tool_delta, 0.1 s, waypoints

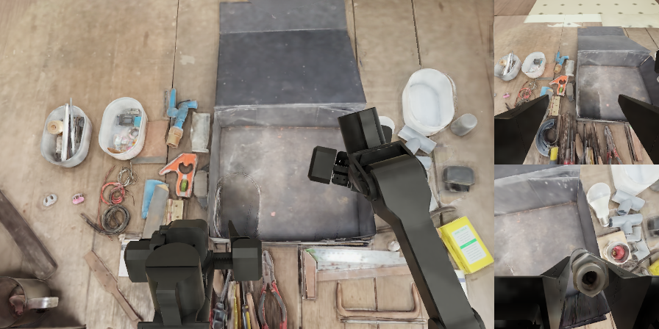R 176 741 210, 9 94 34, 97 -1 -24, 28. L -102 617 87, -2 66 75, 100 1 1, 86. Camera 895, -5 96 29, 100 5 0

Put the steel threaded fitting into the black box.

R462425568502496489472 L500500500
